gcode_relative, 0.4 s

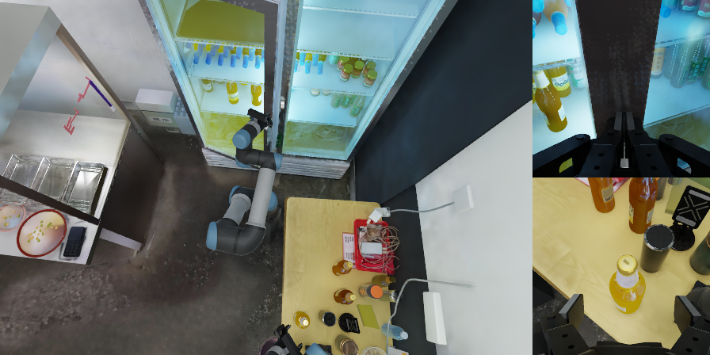R -99 -230 295, 55 15 -82, 26 -97 0, 75. L 114 772 437, 63 61 -48, 70 -72 0, 1. Camera -157 -30 1695, 12 35 -93, 95 -32 0

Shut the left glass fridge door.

T1 G91 G1 X0.0 Y0.0 Z0.0 A0.0 B0.0 C0.0 S74.7
T2 G91 G1 X17.4 Y19.7 Z-0.2 A0.0 B-0.3 C1.3 S0.0
